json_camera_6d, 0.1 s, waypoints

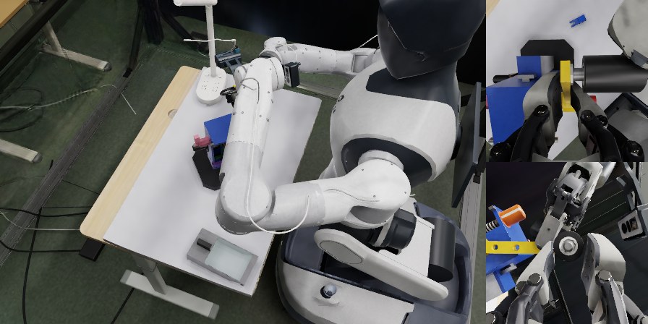R 20 -227 1221, -37 53 -77, -17 -85 -50, 28. L -15 -181 1219, -21 5 98, 92 -32 22, 7. Camera 1244, 0 -54 -84
{"right": {"position": [0.020, -0.227, 1.221], "rotation": [0.915, 0.056, -0.398, -0.167, -0.849, -0.501], "gripper": 0.028}, "left": {"position": [-0.015, -0.181, 1.219], "rotation": [-0.325, -0.945, -0.023, 0.921, -0.322, 0.219], "gripper": 0.007}}

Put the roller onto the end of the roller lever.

{"right": {"position": [0.014, -0.226, 1.220], "rotation": [0.915, 0.056, -0.400, -0.166, -0.850, -0.501], "gripper": 0.024}, "left": {"position": [-0.013, -0.180, 1.219], "rotation": [-0.329, -0.944, -0.028, 0.922, -0.328, 0.205], "gripper": 0.000}}
